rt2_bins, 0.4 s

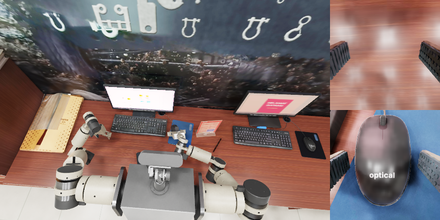R 500 -78 18, 56 13 -82, 23 -97 0, 76. L 375 444 100, -2 -1 -100, -4 -100 1, 76. Camera -84 -19 1308, 52 2 -86, 7 -100 1

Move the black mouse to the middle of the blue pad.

0 128 128 128 128 128 128 90 128 128 128 128 128 128 0
